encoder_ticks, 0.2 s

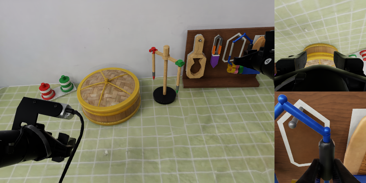R joints -3 111 -65 3 -23 1, 552 -321 160, 94 -4 -35, -4 -100 0, 13. L joints -9 61 -33 -10 29 12, 266 225 153, 58 -18 -79, 29 96 -1, 59. Camera 18 20 539, 71 4 -70, -1 -100 -7
2019,3316,1307,2086,1790,2062,13,1946,2742,1670,1930,2380,2186,59

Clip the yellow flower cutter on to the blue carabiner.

2018,3324,1296,2082,1800,2068,0,1946,2742,1670,1930,2380,2186,60
